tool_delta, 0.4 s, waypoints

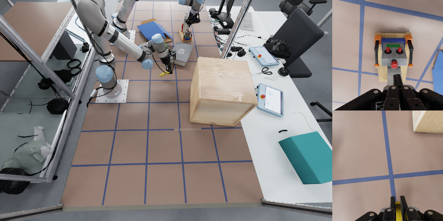R 57 895 881, 36 93 -12, -6 -10 -99, 11. L 247 812 1434, -8 93 36, -98 0 -22, 1. Camera 993, 2 87 49, 100 -2 0

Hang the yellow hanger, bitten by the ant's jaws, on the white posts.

R595381404515557542489 L500500500500500500499
